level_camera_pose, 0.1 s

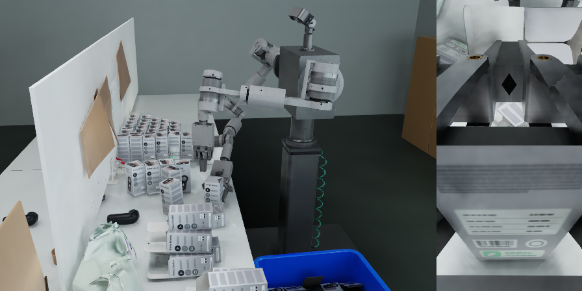R -17 883 1709, -21 53 -82, -97 1 26, 69. L -66 729 1712, -1 100 0, 97 1 -26, 0. Camera 935, 0 34 94, 100 0 0
R496721677479553418403501526069 L484682678499600500597501474000

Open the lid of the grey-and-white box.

R496721677479553418403501526065 L483682678
